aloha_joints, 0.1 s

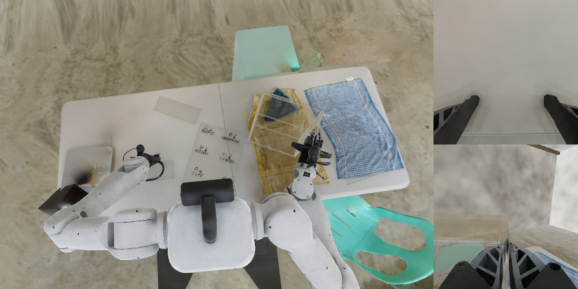R joints -148 -58 110 -130 32 -15 -33, 336 -437 307, 90 -43 4, -43 -90 2, 3. L joints 82 -26 -38 -104 -88 20 38, 371 292 11, 47 1 -88, 3 -100 0, 82. Camera -31 -19 1291, 32 -2 -95, -9 -100 -1
[1.424, -0.456, -0.664, -1.824, -1.537, 0.358, 0.669, 1.00, -2.579, -1.010, 1.924, -2.276, 0.554, -0.257, -0.572, 0.03]

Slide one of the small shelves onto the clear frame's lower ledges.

[1.433, -0.446, -0.661, -1.832, -1.536, 0.339, 0.665, 1.00, -2.579, -1.010, 1.924, -2.276, 0.554, -0.257, -0.572, 0.00]
